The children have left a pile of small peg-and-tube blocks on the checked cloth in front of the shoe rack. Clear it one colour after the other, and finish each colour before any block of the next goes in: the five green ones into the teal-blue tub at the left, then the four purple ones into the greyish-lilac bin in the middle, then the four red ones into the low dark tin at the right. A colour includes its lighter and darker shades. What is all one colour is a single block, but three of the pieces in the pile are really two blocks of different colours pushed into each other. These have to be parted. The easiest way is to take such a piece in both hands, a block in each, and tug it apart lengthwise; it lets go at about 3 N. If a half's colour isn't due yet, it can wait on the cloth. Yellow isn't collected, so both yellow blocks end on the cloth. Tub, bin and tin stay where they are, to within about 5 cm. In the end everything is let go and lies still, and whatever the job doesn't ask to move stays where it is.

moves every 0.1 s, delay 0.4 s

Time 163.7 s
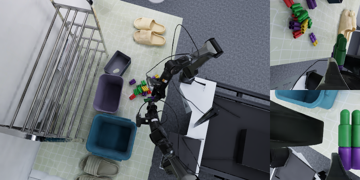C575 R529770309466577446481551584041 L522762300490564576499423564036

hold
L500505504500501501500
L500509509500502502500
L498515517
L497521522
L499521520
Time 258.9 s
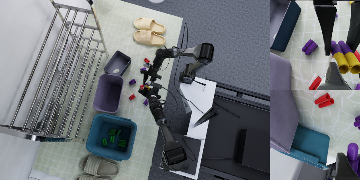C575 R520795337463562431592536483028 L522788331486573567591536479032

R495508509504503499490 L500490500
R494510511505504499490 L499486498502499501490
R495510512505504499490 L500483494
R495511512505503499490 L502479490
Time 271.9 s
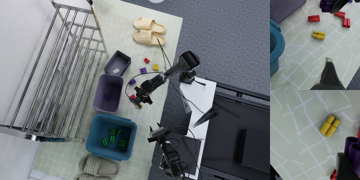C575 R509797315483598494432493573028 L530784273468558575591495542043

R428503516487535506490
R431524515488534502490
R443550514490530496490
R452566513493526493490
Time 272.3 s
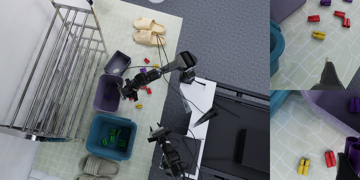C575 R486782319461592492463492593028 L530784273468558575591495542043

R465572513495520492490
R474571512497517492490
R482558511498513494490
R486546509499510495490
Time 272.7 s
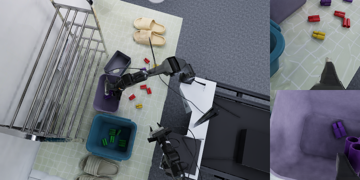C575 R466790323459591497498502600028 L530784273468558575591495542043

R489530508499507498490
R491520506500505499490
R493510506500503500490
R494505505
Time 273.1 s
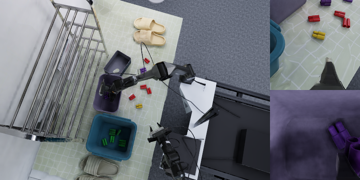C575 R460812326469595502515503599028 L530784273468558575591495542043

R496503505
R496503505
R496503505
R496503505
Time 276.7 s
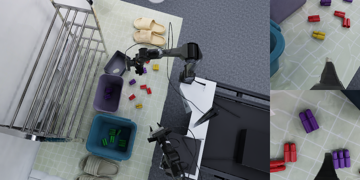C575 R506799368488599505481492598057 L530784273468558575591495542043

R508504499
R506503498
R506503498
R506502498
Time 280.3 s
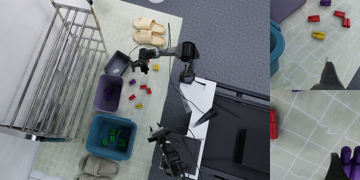C575 R516813374506600505472497596043 L530784273468558575591495542043

R498491498
R499495498
R500498499
hold
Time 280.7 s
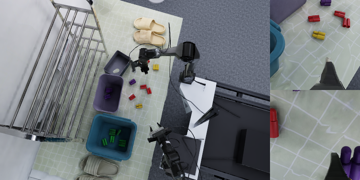C575 R516812374506600505472497596043 L530784273468558575591495542043

hold
hold
R493494496500501503490
R487487493499502506490
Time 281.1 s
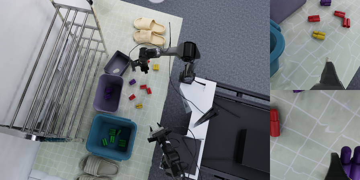C575 R516810374505600505472496596043 L530784273468558575591495542043

R471471483498506514490
R459458474496510520490
R448448464493514524490
R443444458490516525490
R438448452487519524490
R435453448485521522490
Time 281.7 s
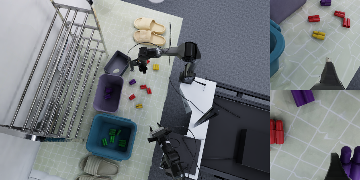C575 R511805371496600505475495597043 L530784273468558575591495542043

R433472444482523516490
R432488441480525511490
R434511440479525506490
R436526439479525503490
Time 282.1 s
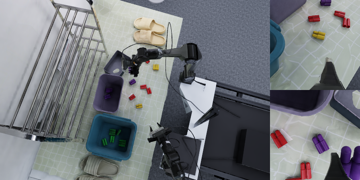C575 R493787358470596498493499600043 L530784273468558575591495542043

R443544442480524500490
R449555444481523498490
R458562448483522497490
R465563452484520497490
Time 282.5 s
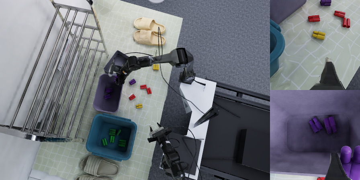C575 R471783339458590490519520596043 L530784273468558575591495542043

R475555461487517498490
R481546469490514500490
R486530479493510501490
R489519486495506502490
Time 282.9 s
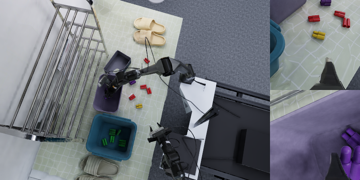C575 R457802322458589484543535583043 L530784273468558575591495542043

R492508493497503503490
R494503496499501503490
R496502497
R497502497
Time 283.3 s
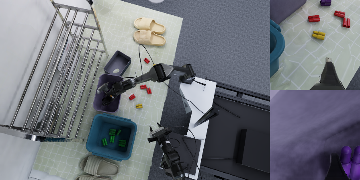C575 R452817313459589481556541571043 L530784273468558575591495542043

R497503497
R497503497
R498502498
R498501499
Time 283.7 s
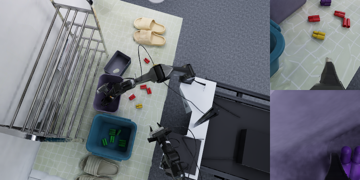C575 R451818312457588480557543570043 L530784273468558575591495542043

hold
hold
hold
hold
hold
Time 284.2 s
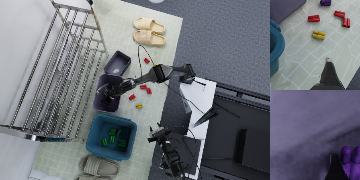C575 R451818311456588480556544570043 L530784273468558575591495542043

R500500500500500500515
R500500500500500500515
R500500499500500500513
R500499499
R502493501
R504488502501499500500
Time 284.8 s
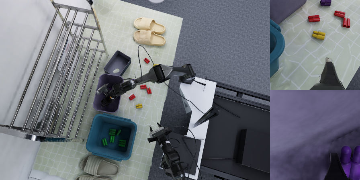C575 R451819311456588480557544570050 L530784273468558575591495542043

R509474511504494500500
R515460519507488500500
R523448533512479502500
R529445544516473502500
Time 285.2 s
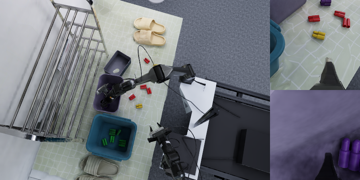C575 R451818311456588480556544570056 L530784273468558575591495542043

R537448551518469503500
R544453553518467504500
R552464551517467504500
R557473550516466505500
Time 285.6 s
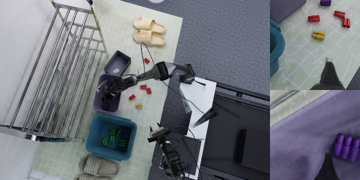C575 R455802318456588481539538584056 L530784273468558575591495542043

R561491546515467504486
R562505544514467504486
R559524538512468504493
R555537535510470503500
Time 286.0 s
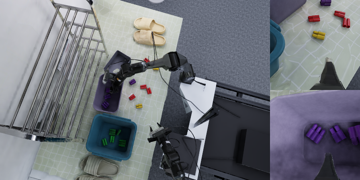C575 R467788333457588482508524597056 L530784273468558575591495542043

R550545529508474502500
R547547524507477501500
R536537516505483501500
R526527511504488501500
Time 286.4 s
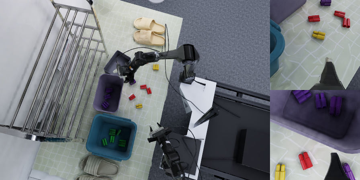C575 R487790347461590480471509595043 L530784273468558575591495542043

R514513506502494501500
R508505503
R504501501
R504501501
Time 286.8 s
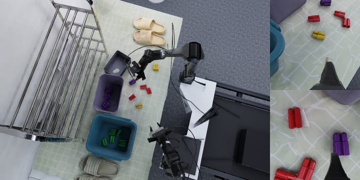C575 R501804354466591477448502585043 L530784273468558575591495542043

R504501501
R504501501
R503501500
R502501500
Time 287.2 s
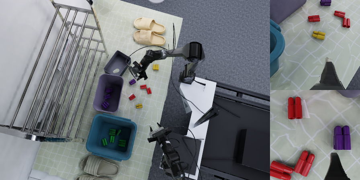C575 R503806355466591478444499583043 L530784273468558575591495542043

hold
hold
hold
hold
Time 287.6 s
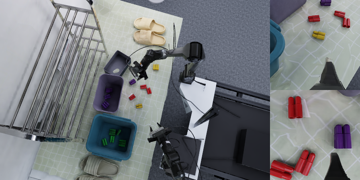C575 R503806355466591477445500583043 L530784273468558575591495542043

R498509497502500500500
R496517494503499500500
R490529489504499502500
R485539485505499503500
R484542487504499502500
R484539489503499502500
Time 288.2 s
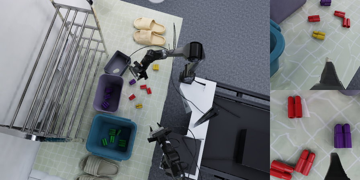C575 R503807355465591478445500584043 L530784273468558575591495542043

R486527492
R487517494501499502500
R492508495
R494504496
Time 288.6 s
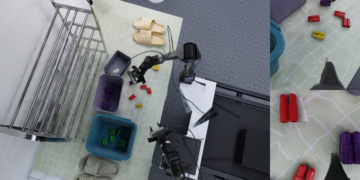C575 R499818352463591482445494583043 L530784273468558575591495542043

R496502496500499500460
R497502496500499500460
R497502496500499500472
R497502496500499500473
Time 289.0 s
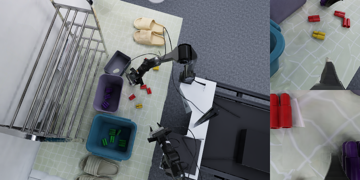C575 R496823351462591482445493583043 L530784273468558575591495542043

R499495499500500500473
R501489502500501500473
R503473503
R504457502
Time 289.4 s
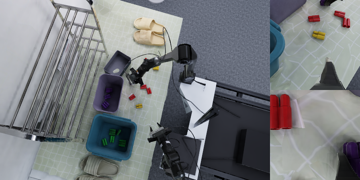C575 R496823351461591482445493583028 L530784273468558575591495542043

R505455503
R506461504
R505476504
R504487504
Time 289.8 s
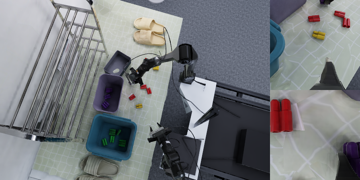C575 R496820351461590483446493584028 L530784273468558575591495542043

R502493504
R502495504
R501495504
R501495504
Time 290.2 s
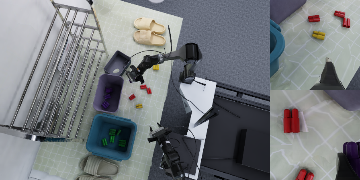C575 R497809350461590482444493583028 L530784273468558575591495542043

R501496503
R500497502
hold
hold
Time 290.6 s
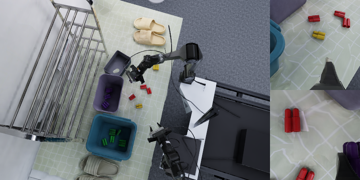C575 R497809351462591482445493583028 L530784273468558575591495542043

hold
hold
R501492496498501499490
R502483492497502499490
